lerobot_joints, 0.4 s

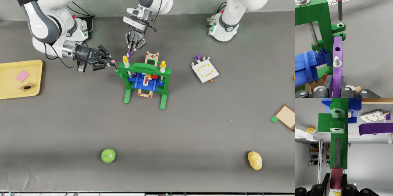R joints 16 -15 8 -152 107 125 44, 388 -155 317, 17 95 -26, -98 18 0, 17. L joints -62 12 -10 -125 92 146 -119, 273 -82 224, 70 -39 -60, -49 -87 0, 13. Camera 827 39 1061, -32 -4 -95, 0 100 -4
{"right_j1.pos": 16.4, "right_j2.pos": -15.3, "right_j3.pos": 8.3, "right_j4.pos": -152.4, "right_j5.pos": 106.9, "right_j6.pos": 124.6, "right_j7.pos": 43.9, "right_grip.pos": 20, "left_j1.pos": -62.0, "left_j2.pos": 11.5, "left_j3.pos": -9.9, "left_j4.pos": -125.1, "left_j5.pos": 91.7, "left_j6.pos": 146.0, "left_j7.pos": -119.3, "left_grip.pos": 15}

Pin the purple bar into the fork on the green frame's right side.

{"right_j1.pos": 16.4, "right_j2.pos": -15.3, "right_j3.pos": 8.3, "right_j4.pos": -152.4, "right_j5.pos": 106.9, "right_j6.pos": 124.6, "right_j7.pos": 43.9, "right_grip.pos": 0, "left_j1.pos": -61.2, "left_j2.pos": 13.7, "left_j3.pos": -9.3, "left_j4.pos": -123.1, "left_j5.pos": 92.2, "left_j6.pos": 147.7, "left_j7.pos": -118.3, "left_grip.pos": 0}
